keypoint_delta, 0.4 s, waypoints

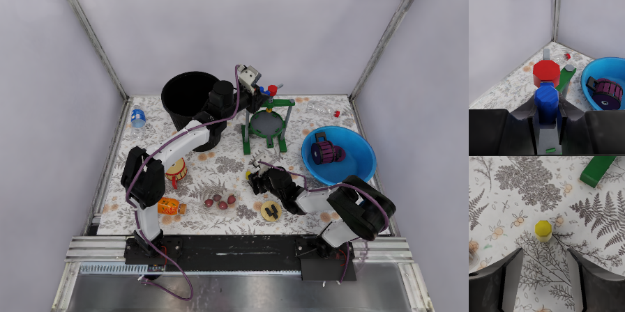R 74 908 442, -57 45 69, 77 0 64, 53. L 98 632 623, 79 2 61, 61 -3 -79, 16. Camera 961, -1 86 51, 100 1 0

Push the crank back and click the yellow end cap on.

R489505512502498501494498496 L501502503490500513510499487
